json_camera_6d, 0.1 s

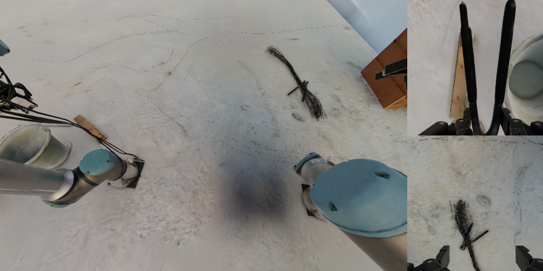R 654 -201 468, 7 1 100, -99 -9 7, 88. L -850 -140 650, 6 48 88, -48 78 -39, 43. Camera 747, -3 -50 -87
{"right": {"position": [0.654, -0.201, 0.468], "rotation": [-0.086, 0.996, -0.008, -0.994, -0.085, 0.067], "gripper": 0.088}, "left": {"position": [-0.850, -0.140, 0.650], "rotation": [0.872, 0.400, -0.281, -0.485, 0.783, -0.390], "gripper": 0.043}}

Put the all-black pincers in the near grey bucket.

{"right": {"position": [0.654, -0.201, 0.468], "rotation": [-0.086, 0.996, -0.008, -0.994, -0.085, 0.067], "gripper": 0.088}, "left": {"position": [-0.900, -0.052, 0.580], "rotation": [0.973, 0.129, -0.190, -0.206, 0.857, -0.472], "gripper": 0.003}}
